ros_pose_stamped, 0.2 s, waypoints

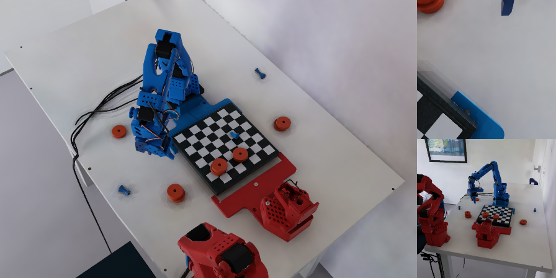R 126 -160 75, 1 3 -100, -81 -58 -2, 43. Camera 630 -405 931, -45 35 -82, 60 80 1
pose: {position: {x: 0.1264, y: -0.1596, z: 0.0752}, orientation: {x: -0.889, y: 0.458, z: 0.004, w: 0.015}}
gripper: {position: 0.0431}

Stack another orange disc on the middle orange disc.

pose: {position: {x: 0.0969, y: -0.1738, z: 0.0731}, orientation: {x: -0.873, y: 0.488, z: 0.003, w: 0.017}}
gripper: {position: 0.0441}
